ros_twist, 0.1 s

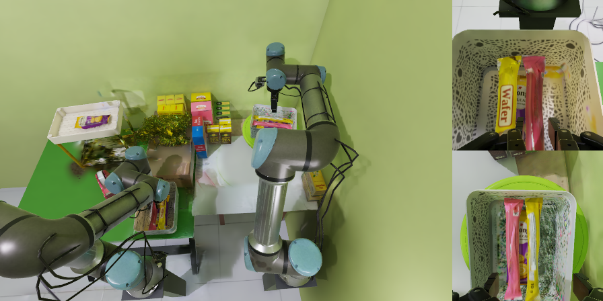R 701 -325 237, -3 -14 -99, 97 -23 0, 87. L 288 291 53, -34 0 -94, 0 100 0, 33. Camera -135 -48 1098, 56 -1 -83, -6 -100 -2

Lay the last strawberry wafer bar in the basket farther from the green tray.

right_twist: {linear: {x: 0.000, y: 0.000, z: 0.000}, angular: {x: 0.00, y: 0.00, z: 0.00}}
right_gripper: {position: 0.087}
left_twist: {linear: {x: -0.001, y: 0.000, z: 0.008}, angular: {x: 0.00, y: 0.00, z: 0.00}}
left_gripper: {position: 0.033}
